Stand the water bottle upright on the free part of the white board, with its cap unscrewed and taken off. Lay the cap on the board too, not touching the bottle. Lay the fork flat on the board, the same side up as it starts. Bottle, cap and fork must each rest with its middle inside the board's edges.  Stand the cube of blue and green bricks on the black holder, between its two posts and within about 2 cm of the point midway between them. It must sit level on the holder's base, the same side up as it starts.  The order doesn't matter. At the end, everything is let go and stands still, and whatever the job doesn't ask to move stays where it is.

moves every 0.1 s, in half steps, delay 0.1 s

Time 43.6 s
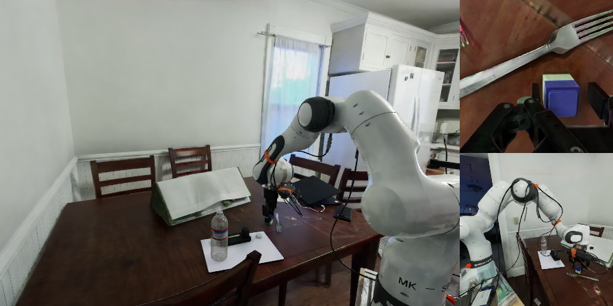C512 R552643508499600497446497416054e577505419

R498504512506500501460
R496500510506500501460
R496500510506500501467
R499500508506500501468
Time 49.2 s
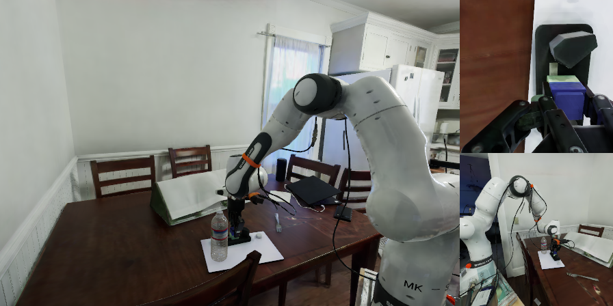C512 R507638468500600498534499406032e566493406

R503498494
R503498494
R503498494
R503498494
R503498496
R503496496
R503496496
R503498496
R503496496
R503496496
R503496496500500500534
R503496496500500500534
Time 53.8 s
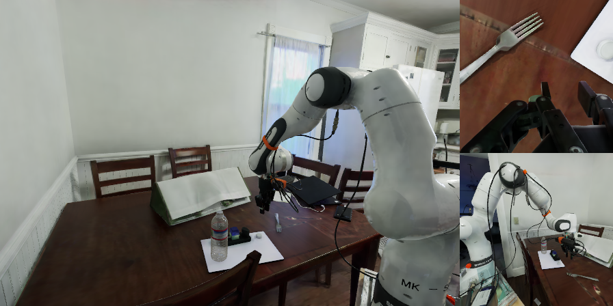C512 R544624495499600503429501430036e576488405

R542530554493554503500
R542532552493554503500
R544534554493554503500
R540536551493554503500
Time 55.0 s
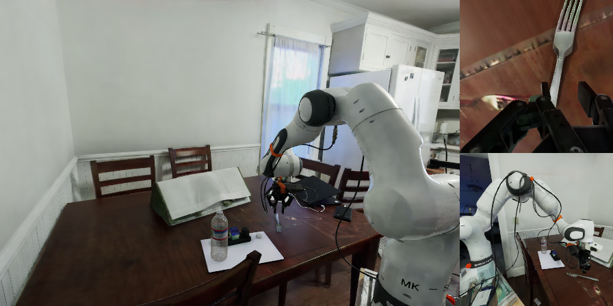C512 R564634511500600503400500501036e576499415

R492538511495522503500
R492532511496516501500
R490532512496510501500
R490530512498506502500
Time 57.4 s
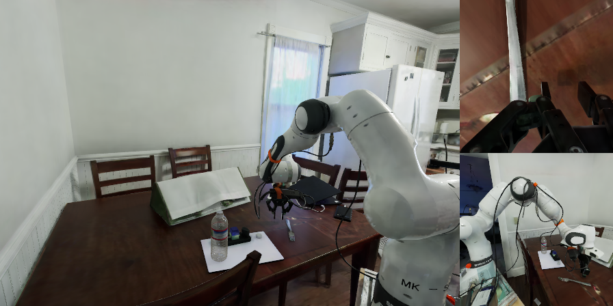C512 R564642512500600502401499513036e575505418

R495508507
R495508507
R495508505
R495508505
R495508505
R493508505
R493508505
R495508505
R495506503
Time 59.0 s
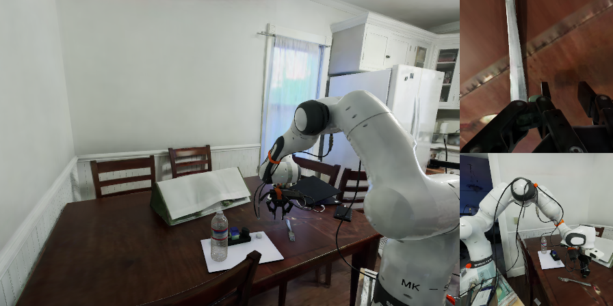C512 R564643512500600502401500514036e575505418

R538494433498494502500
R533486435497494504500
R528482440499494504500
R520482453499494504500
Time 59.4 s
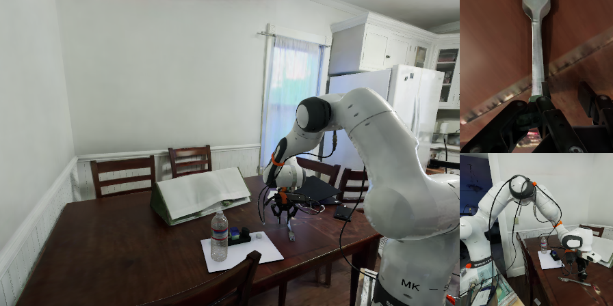C512 R570645506501600501401501514036e575503417

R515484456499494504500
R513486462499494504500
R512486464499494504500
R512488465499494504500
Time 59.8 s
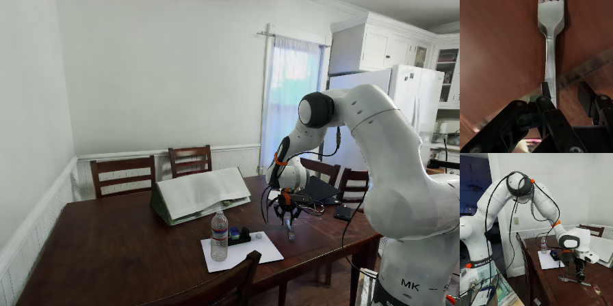C512 R572644502501600502401501513036e577500415

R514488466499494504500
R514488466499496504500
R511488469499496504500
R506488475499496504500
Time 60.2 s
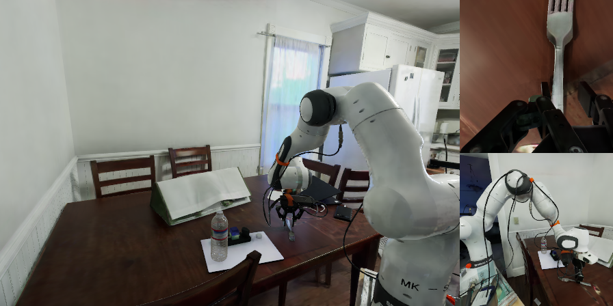C512 R574644499501600502401501513036e577498415

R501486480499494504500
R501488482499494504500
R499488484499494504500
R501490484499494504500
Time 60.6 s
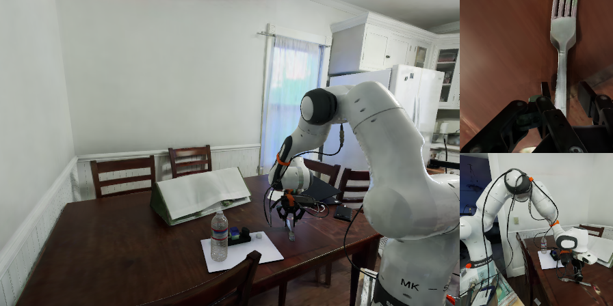C512 R575644498501600502401501513036e577497414

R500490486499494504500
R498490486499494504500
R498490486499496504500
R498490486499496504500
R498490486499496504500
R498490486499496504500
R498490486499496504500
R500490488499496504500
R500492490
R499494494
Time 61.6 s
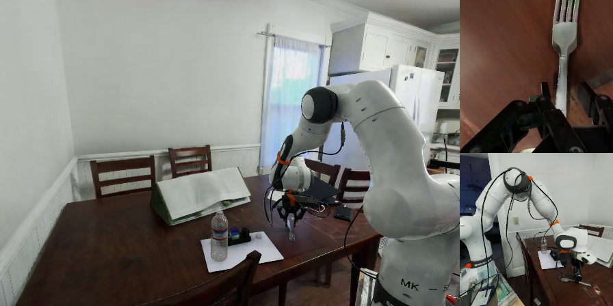C512 R575643497500600501401500512036e578496413

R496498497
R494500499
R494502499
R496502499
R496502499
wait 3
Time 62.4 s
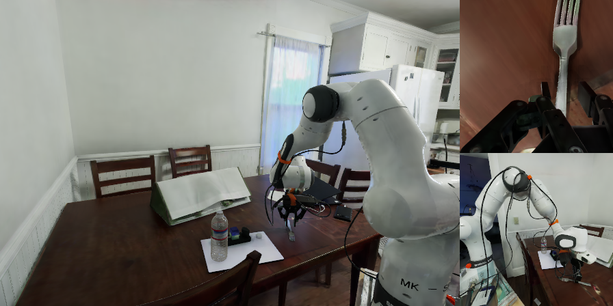C512 R575643496500600501401500511036e578495413

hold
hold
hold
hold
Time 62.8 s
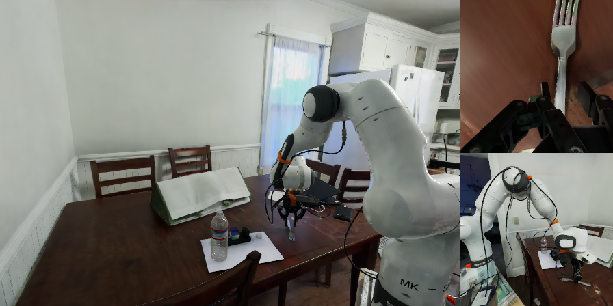C512 R575643496499600501401499511036e579495413

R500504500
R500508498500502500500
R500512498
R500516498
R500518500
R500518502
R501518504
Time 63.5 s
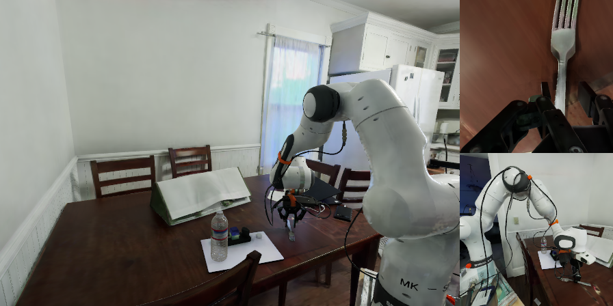C512 R574643496499600501401499512036e579495413

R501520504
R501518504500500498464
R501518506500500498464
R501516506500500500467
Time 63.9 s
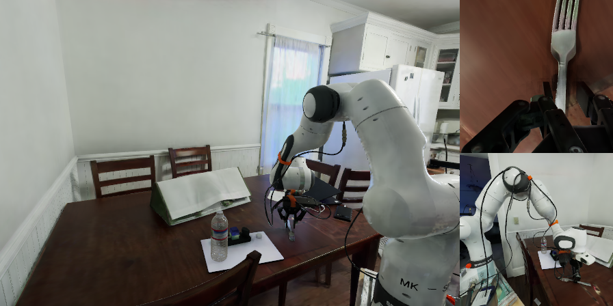C512 R574644495499600501401499512027e579496413

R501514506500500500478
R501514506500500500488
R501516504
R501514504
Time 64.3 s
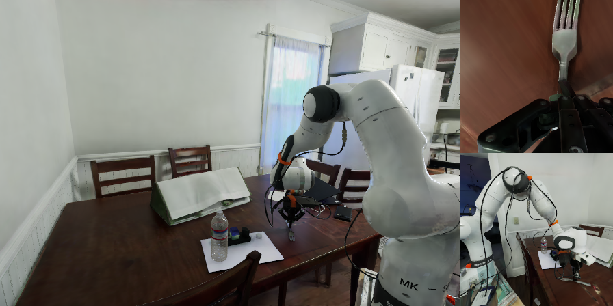C512 R574644495499600501401498512000e579496413

R501514504
R501514504
R501514504
R501514504
R501514504
R501514504
R501492504
R501468504
R492442497498484498500
R484414489498468498500
R467396468498456498500
R452390445496448497500
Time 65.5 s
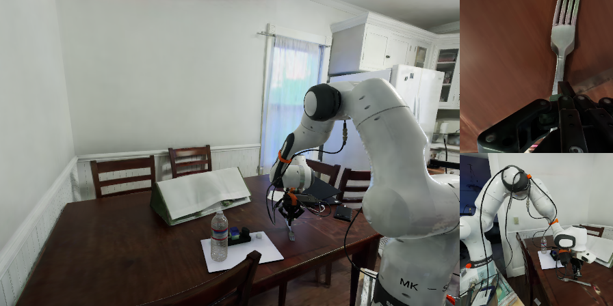C512 R573639497498600503400498501000e579493411

R442400425496448497500
R440412413497448495500
R456432422497460495500
R459442420497460495500
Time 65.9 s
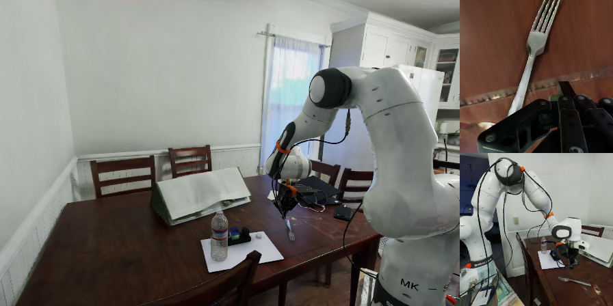C512 R564629491497600503402497479000e579486404

R459446420497458495500
R467454432497464495500
R461454429497460493500
R456456426497458493500
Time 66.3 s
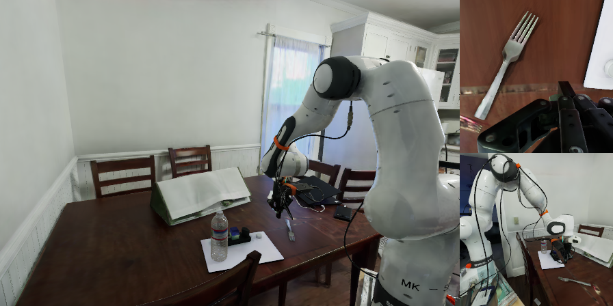C512 R556625483496600502408497461000e579481398

R465460433497464493500
R457462428499462496500
R456464426499458496500
R466468436499464494500
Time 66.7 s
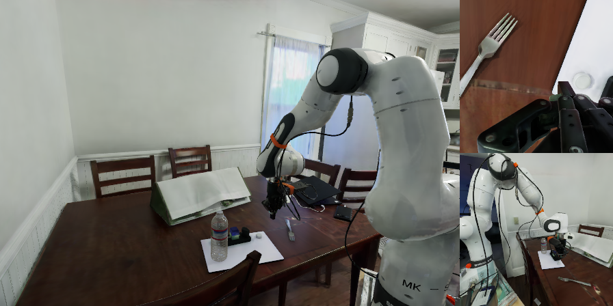C512 R548622475496600501417497444000e578478394

R461472433499462494500
R455476430501458494500
R464478439501464496500
R460484437501462496500
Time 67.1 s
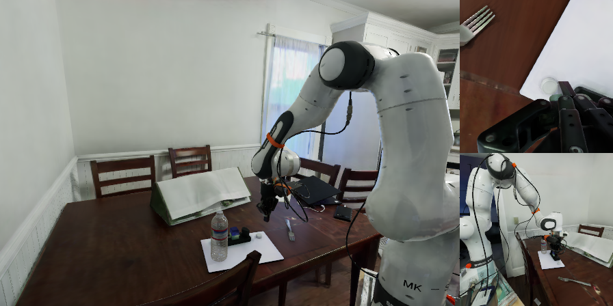C512 R539621467497600499429497429000e577476390

R458490436503458496500
R466492446503464494500
R463502443505462495500
R459512442505458497500
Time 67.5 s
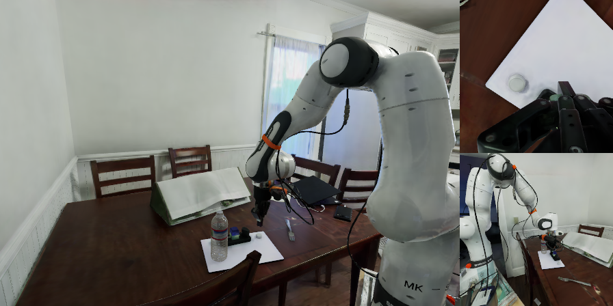C512 R532622458497600498444497417000e575475388

R467510454505464497500
R469528456505460497500
R470544462505456497500
R480540474503466496500
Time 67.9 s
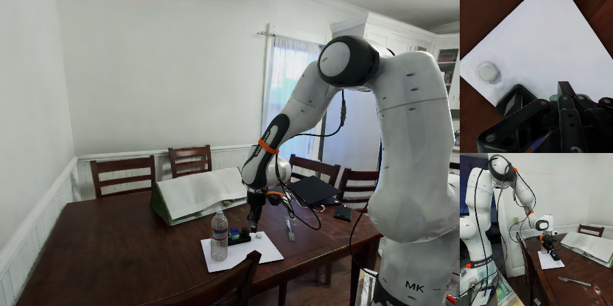C512 R524626450497600499463498407000e573476388

R485550481503464496500
R490550488503462496500
R493542495502464498500
R496540499502472498500
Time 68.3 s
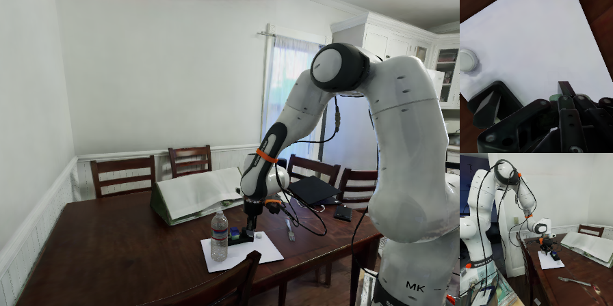C512 R522633447498600498478498402000e570479391

R497536506502480498500
R498530510502484498500
R498526512503488496500
R500520514503490496500
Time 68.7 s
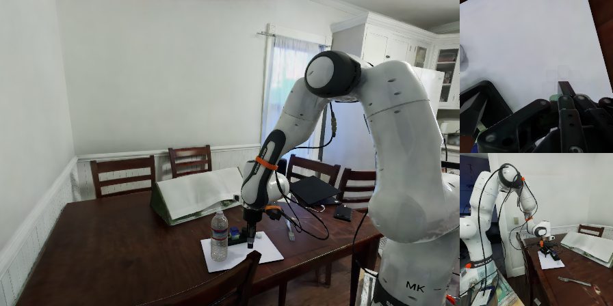C512 R522639445498600498488497401000e568482395

R502516514505492497500
R501516516505494497500
R504516515
R504516515
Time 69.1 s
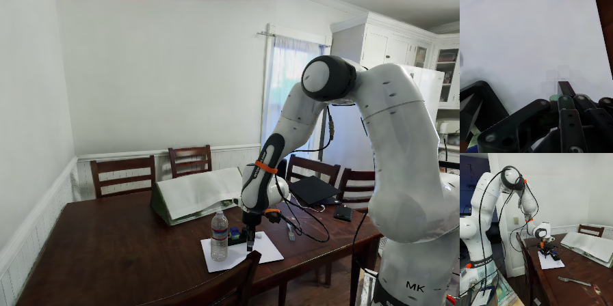C512 R522642445498600498491497400000e568484397

R504510515
R504506515
R504500515
R504498515
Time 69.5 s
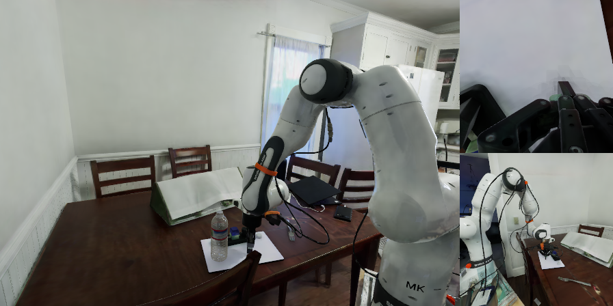C512 R522644445498600497491497400000e567485398

R504496515
R504496515
R504496515
R504498513
R502498511
R501498504
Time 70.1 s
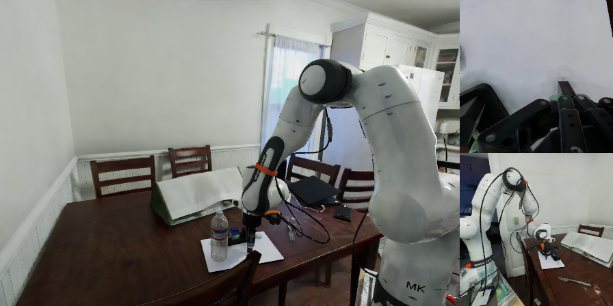C512 R522644447498600499492498400000e567485398

hold
hold
hold
R507488507500518498536
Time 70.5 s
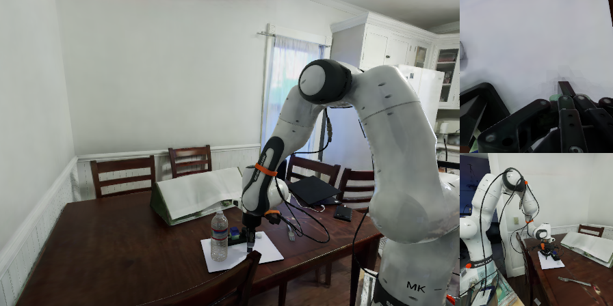C512 R522643447499600499493499400000e567485398

R510478512500534500536
R525468522500548500533
R537460531498554500523
R552454539498556500513
